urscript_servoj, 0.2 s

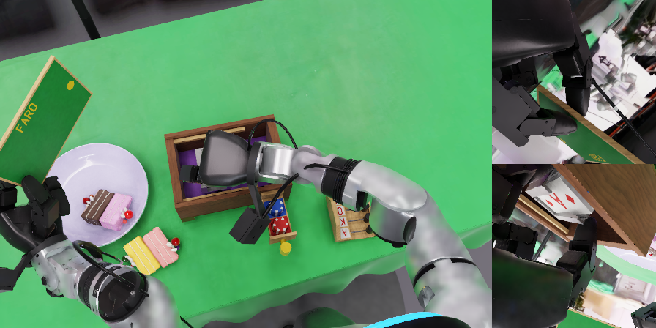R joints -57 -22 71 39 -48 -15 -22, 354 18 76, 39 12 -91, 21 95 21, 54, tips 12 47 133, 10 112 129, -32 41 64. L joints -55 11 118 53 33 -7 -50, 382 269 221, 45 -51 73, -76 -65 0, 5, tips 7 -79 119, 7 -90 126, -39 -44 57. Camera 72 59 771, 38 -13 -92, -34 -94 0
servoj([-0.9955, -0.3817, 1.2467, 0.6811, -0.8453, -0.2692, -0.3852]) # right
rq_move(110) # right
set_thumb([0.012, 0.047, 0.133]) # right
set_index([0.010, 0.112, 0.129]) # right
set_middle([-0.032, 0.041, 0.064]) # right
servoj([-0.9654, 0.1928, 2.0619, 0.9284, 0.5725, -0.1194, -0.8691]) # left
rq_move(243) # left
set_thumb([0.007, -0.079, 0.119]) # left
set_index([0.007, -0.090, 0.126]) # left
set_middle([-0.039, -0.044, 0.057]) # left

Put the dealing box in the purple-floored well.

servoj([-0.9812, -0.3538, 1.2722, 0.7425, -0.8684, -0.2802, -0.4259]) # right
rq_move(159) # right
rq_move(255) # left
set_index([0.007, -0.091, 0.127]) # left
